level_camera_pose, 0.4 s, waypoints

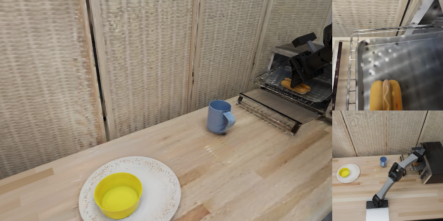R 524 361 814, -26 73 63, 87 -11 49, 55. Camera 497, 1 52 86, 100 -2 0
R631590453474573563587489549055

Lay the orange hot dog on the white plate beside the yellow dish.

R630593454475574562586489549034
